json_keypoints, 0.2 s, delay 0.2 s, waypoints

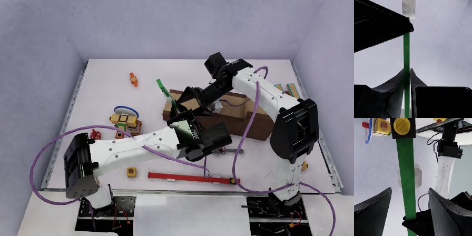R 291 29 211, -25 76 -60, -90 -41 -13, 56. L 269 49 272, 89 21 -40, -34 89 -29, 7. Camera -110 32 836, 51 2 -86, 1 -100 -2
{"right": {"points": [321.5, -61.7, 283.6, 325.0, 44.4, 216.1, 256.8, 13.6, 206.3]}, "left": {"points": [161.9, 24.5, 320.1, 264.3, 61.3, 267.6, 273.4, 37.3, 275.4]}}

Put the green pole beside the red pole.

{"right": {"points": [315.8, -58.6, 290.7, 322.4, 49.1, 225.6, 253.2, 18.0, 212.7]}, "left": {"points": [161.6, 24.9, 320.1, 265.2, 58.4, 268.8, 272.0, 40.6, 274.7]}}
